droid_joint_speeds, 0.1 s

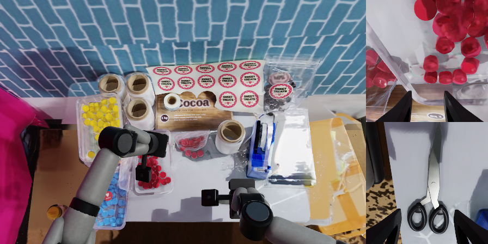R joints -49 47 -73 -118 -10 61 -58, 376 -123 67, 0 0 -100, 100 -1 0, 53. L joints -36 20 -26 -76 -114 -71 -21, 554 114 66, 27 -21 -94, 24 96 -14, 32. Camera 280 5 978, 35 4 -93, 0 -100 -4

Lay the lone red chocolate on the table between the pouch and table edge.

[-0.04, 0.05, 0.00, -0.06, 0.02, 0.01, -0.02, 0.40, -0.03, -0.03, -0.01, 0.11, -0.12, 0.03, 0.14, 0.65]
